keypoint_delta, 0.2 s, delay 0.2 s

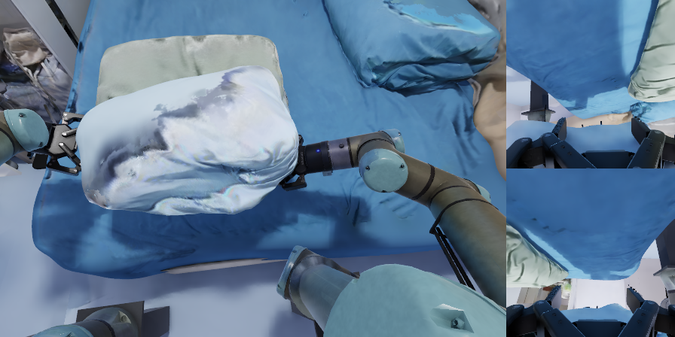R 79 589 300, -87 48 4, -1 6 -100, 86. L -333 556 314, 88 48 5, 3 -17 99, 87. Camera 759, 6 89 44, 100 -7 0

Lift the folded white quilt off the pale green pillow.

R494502474501501495500500504 L495502475499501496499499505
